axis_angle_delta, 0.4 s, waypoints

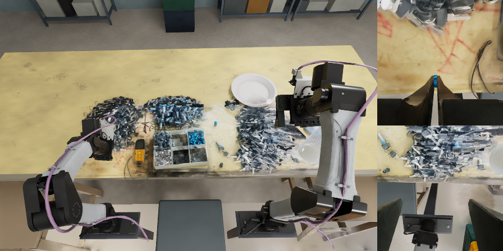R 276 -353 315, 46 2 -89, 1 -100 -1, 87. L 267 356 59, 34 1 -94, -7 -100 -3, 4. Camera -86 -16 895, 53 1 -85, -1 -100 -2

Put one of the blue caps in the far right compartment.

right position: 0.0 0.0 0.0; rotation: -0.05 -0.99 0.09 0.1
left position: 4.6 -13.6 5.8; rotation: -0.10 -0.31 -0.94 20.0; gripper: 0.0
